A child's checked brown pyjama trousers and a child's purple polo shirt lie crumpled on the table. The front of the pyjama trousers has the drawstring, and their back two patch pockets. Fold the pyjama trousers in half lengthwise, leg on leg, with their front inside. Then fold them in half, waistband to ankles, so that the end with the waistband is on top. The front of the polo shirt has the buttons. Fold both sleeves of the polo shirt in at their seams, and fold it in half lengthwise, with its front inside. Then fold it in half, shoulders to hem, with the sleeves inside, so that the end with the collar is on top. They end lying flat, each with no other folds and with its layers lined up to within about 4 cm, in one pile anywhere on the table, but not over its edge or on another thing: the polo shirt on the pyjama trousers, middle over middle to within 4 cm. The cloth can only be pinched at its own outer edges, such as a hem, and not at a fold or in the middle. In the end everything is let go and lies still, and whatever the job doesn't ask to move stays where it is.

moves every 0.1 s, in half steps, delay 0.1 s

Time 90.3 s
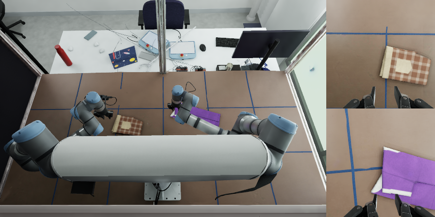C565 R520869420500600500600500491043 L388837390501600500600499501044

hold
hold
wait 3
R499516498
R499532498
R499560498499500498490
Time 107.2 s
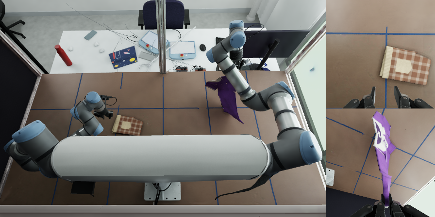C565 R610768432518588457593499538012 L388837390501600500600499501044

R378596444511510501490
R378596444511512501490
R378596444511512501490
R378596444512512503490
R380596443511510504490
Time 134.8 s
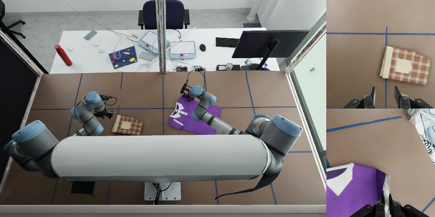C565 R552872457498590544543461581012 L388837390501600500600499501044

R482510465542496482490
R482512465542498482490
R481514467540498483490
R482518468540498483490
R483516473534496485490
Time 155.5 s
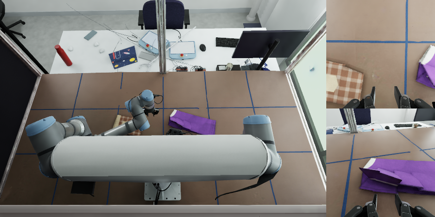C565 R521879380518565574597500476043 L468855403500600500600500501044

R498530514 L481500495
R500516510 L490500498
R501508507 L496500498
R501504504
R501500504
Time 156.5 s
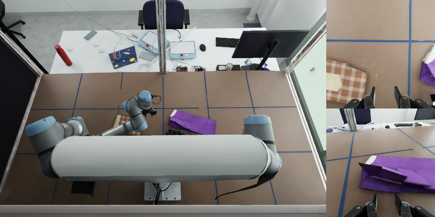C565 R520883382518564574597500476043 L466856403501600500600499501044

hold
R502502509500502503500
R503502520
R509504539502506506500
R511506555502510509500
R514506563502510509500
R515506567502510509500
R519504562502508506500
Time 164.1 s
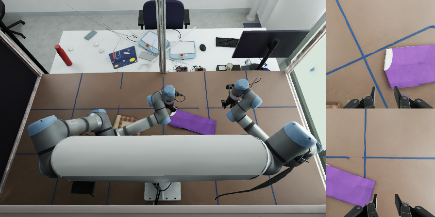C565 R618837410500600500600500500043 L505856413500600500591500458044

R503498503
hold
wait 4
L508522514500504500500
L518546526500508500500
L532586543500516500500
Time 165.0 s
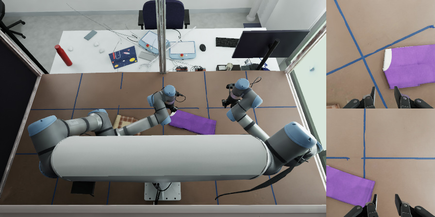C565 R618837411500600500600500500043 L506857414500600500590500457044

L544618557500522500500
L540632550500518500500
L531638539500514500500
L519624523500508500500
L510612512
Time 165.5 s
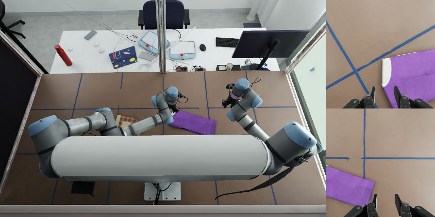C565 R618837411500600500600500500043 L512875421500600500586500450044

L505586506
L503564503
L501540502
L500522500
L500512500
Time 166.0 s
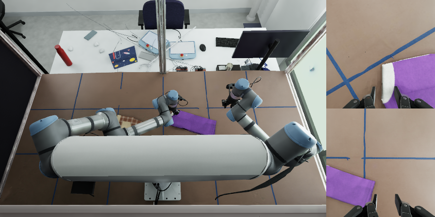C565 R618837411500600500600500500043 L512885421500600500586500449044

L500506500
hold
hold
hold
hold
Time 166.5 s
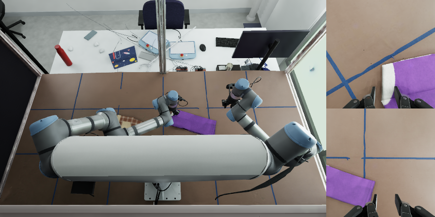C565 R618837411500600500600500500043 L512886421500600500586500449044

hold
L500500500500500500460
L500500500500500500460
L500500500500500500460
hold
L500500500500500500465
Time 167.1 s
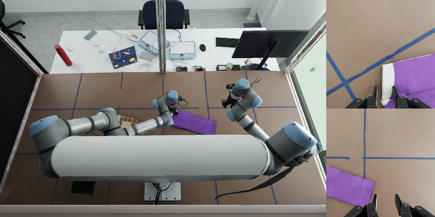C565 R618837411500600500600500500043 L512886421500600500586500449020

L498500501500500500481
L500500500500500500489
L500500500500500500489
L500500500500500500489
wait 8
L488484489
L480468478500498500490
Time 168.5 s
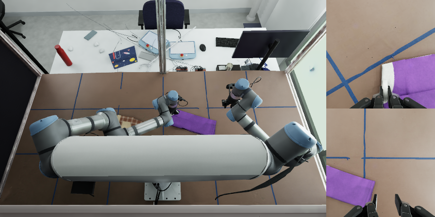C565 R618837411500600500600500500043 L512886421500600500586500449012

L463440458500494500490
L446418443500492500490
L438400429500490500490
L429390421500490500490
L425384416500488500490
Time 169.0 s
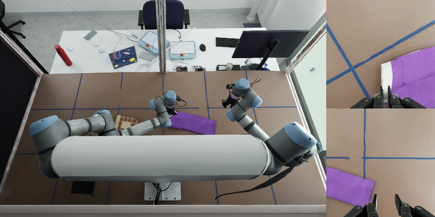C565 R618837411500600500600500500043 L506875414500600500588500452012

L424382415500488500490
L423382413498488501490
L423382413498488501490
L422386416498488501490
L421388417500488500490
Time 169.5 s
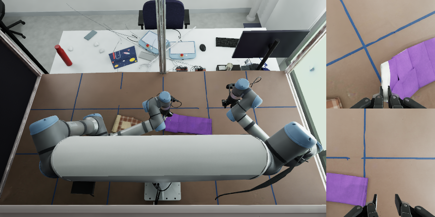C565 R618837411500600500600500500043 L496857402500600500590500457012

L418396420500488500490
L415402422500490500490
L403408421500488500490
L395412420501486502490
L382420420501484502490
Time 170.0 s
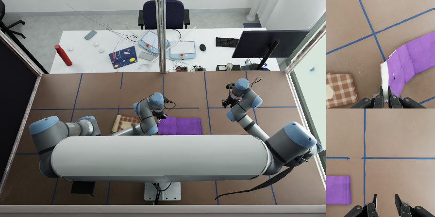C565 R618837411500600500600500500043 L483842390500600500593500463012

L373428422500482500490
L364438427500480500490
L358448432500480500490
L355456444500480500490
L352462457500480500490
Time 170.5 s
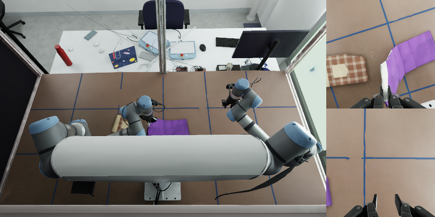C565 R618837411500600500600500500043 L464833379500600500596500472012

L353470474500486500490
L353476487500490500490
L356482503
L356488516
L358490527
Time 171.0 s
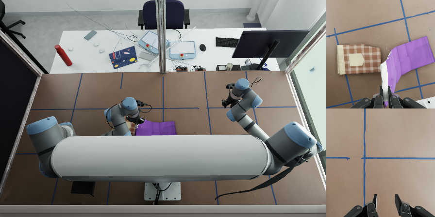C565 R618837411500600500600500500043 L443829376500600500597500477012

L357494533
L356496538
L356496538
L356496541
L358496540
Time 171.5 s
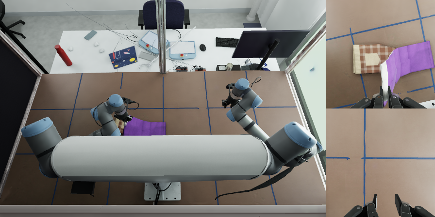C565 R618837411500600500600500500043 L422829381500600500597500478012

L356496541
L358498540
L361500537
L367504535
L374506532
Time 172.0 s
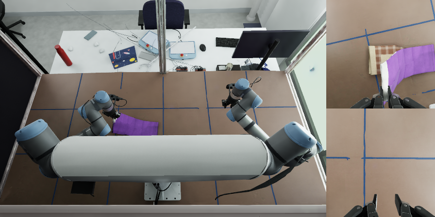C565 R618837411500600500600500500043 L401828387500600500597500478012

L379506531
L383508530
L384508529
L386508530
L386510530
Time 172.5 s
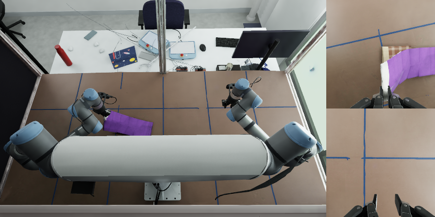C565 R618837411500600500600500500043 L384830392500600500597500478012

L400508526
L414506520
L442504514
L462502507
L478502505
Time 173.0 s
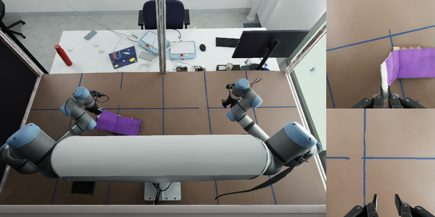C565 R618837411500600500600500500043 L371831395500600500597500478012

L487500503
L493500501
L494500499
hold
hold
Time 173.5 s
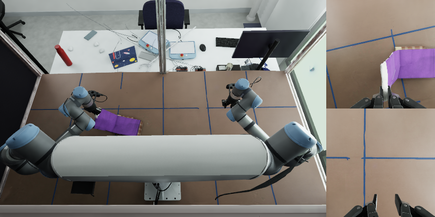C565 R618837411500600500600500500043 L370831396500600500597500478012

hold
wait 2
L524498504
L545496508
L582494513500498500490
L613492519500496500490
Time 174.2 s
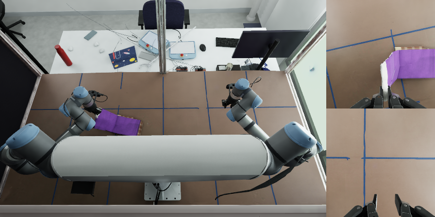C565 R618837411500600500600500500043 L372831396500600500598500478012

L635494518499496506490
L646498516499494511490
L647506505499496524490
L647516495498496535490
L642528488497498544490
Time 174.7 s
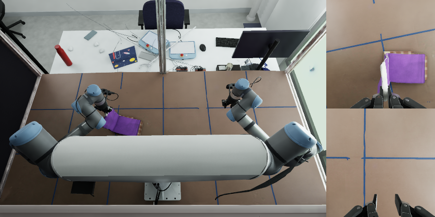C565 R618837411500600500600500500043 L392830398494600499598506480012

L637538485495498548490
L630550483495498548490
L621558482495498548490
L614568483495496545490
L607574483495496545490
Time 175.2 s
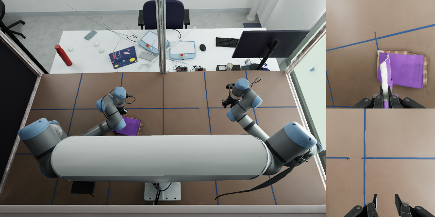C565 R618837411500600500600500500043 L412838397470595496594529481012

L597582486495496542490
L588588488494494541490
L578594491494494538490
L569598493495494535490
L557600495493494529490
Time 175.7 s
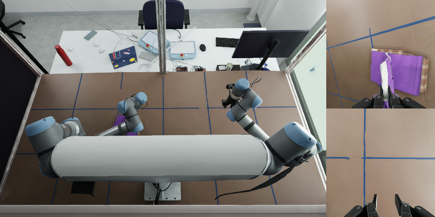C565 R618837411500600500600500500043 L425850395451587493586547483012

L547604498493494526490
L536592497492494519490
L527578499494494515490
L519554498496496511490
L512534498498498507490
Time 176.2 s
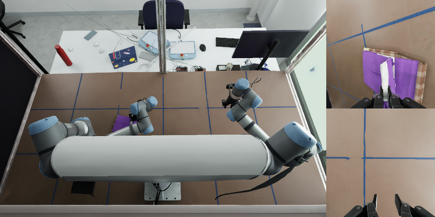C565 R618837411500600500600500500043 L430864395442580488581556484012

L507518499
L504510499
L504504499
L504502499
L504502499
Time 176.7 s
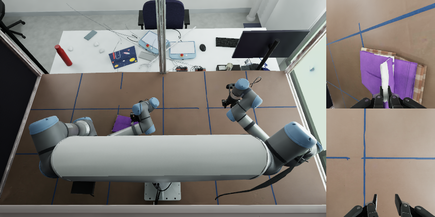C565 R618837411500600500600500500043 L431866395440579487580558484012

hold
hold
hold
hold
L500498500500500500524
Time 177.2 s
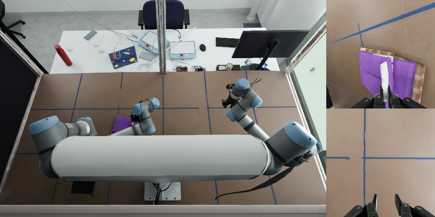C565 R618837411500600500600500500043 L432867395440579487580558484012

L500498500500500500524
L500498500500500500524
L500498500500500500524
L500498500500500500521
hold
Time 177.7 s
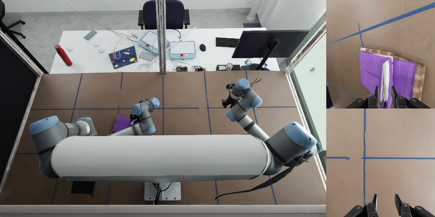C565 R618837411500600500600500500043 L432867395440579487580558484035

hold
hold
hold
hold
hold
